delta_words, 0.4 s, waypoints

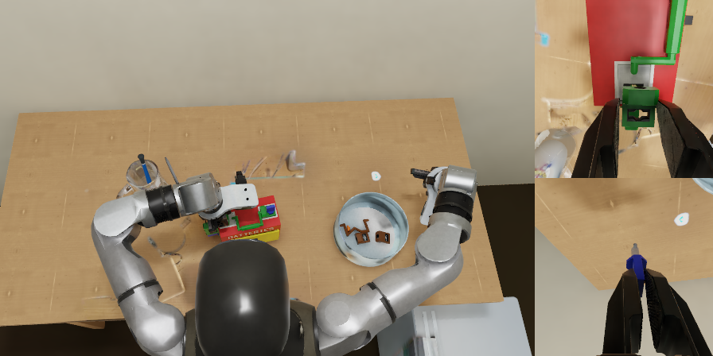R 364 895 370, 8 91 40, -98 -1 21, 6. L -85 912 293, 13 99 2, 22 -1 -98, 25. Camera 1046, 1 92 39, 100 -1 0

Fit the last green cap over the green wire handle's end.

R right 0 tipaway 0 close 6 L right 3 up 2 away 4 tipaway 1 close 25
